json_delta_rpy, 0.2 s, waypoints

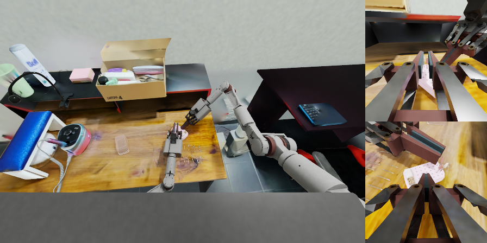R 584 -13 43, -31 63 -71, 90 44 1, 0. L 576 29 69, 99 -7 -15, -7 -100 1, 10. Base. Head 0 55. Camera 114 -3 765, 58 -1 -82, 0 -100 1

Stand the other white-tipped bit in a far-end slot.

{"right": {"position": {"x": -2.0, "y": -0.4, "z": -2.7}, "rotation": {"roll": -0.4, "pitch": -0.1, "yaw": 0.2}}, "left": {"position": {"x": -8.5, "y": 1.4, "z": 7.8}, "rotation": {"roll": 0.2, "pitch": 0.8, "yaw": 0.0}, "grip": 0.15}, "base": {"forward": -0.2, "left": 0.1, "turn_left": 0.0}, "head": {"pan": 0.0, "tilt": -0.1}}
